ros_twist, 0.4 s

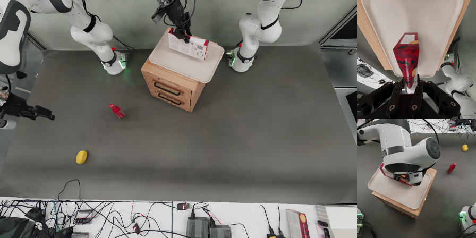R 204 -440 468, 21 45 -87, -91 42 0, 36. Camera 841 -464 1046, -34 -4 -94, -1 100 -4

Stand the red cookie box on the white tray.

twist: {linear: {x: -0.010, y: -0.007, z: -0.001}, angular: {x: 0.00, y: 0.01, z: -0.02}}
gripper: {position: 0.037}
